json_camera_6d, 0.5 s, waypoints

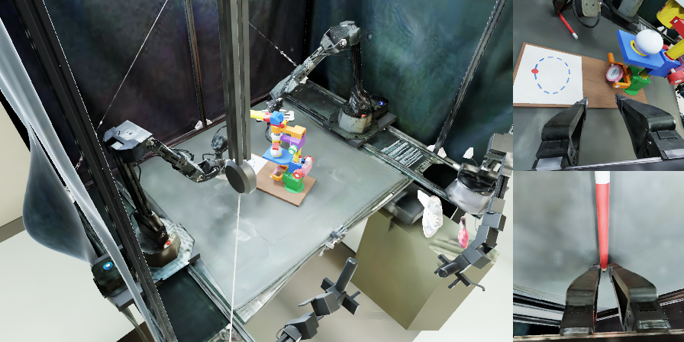R 76 -176 1592, 0 50 86, -100 -1 1, 7. L -40 -5 1301, 65 -9 75, 76 5 -65, 38. Camera 1017, 0 -71 -71
{"right": {"position": [0.076, -0.176, 1.592], "rotation": [-0.016, 0.864, -0.503, -1.000, -0.013, 0.010], "gripper": 0.007}, "left": {"position": [-0.040, -0.005, 1.301], "rotation": [-0.023, -0.994, -0.103, 0.756, 0.050, -0.653], "gripper": 0.038}}

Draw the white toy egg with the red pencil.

{"right": {"position": [0.077, -0.176, 1.592], "rotation": [-0.015, 0.865, -0.502, -1.000, -0.012, 0.010], "gripper": 0.019}, "left": {"position": [-0.040, -0.005, 1.301], "rotation": [-0.024, -0.995, -0.101, 0.756, 0.048, -0.653], "gripper": 0.038}}
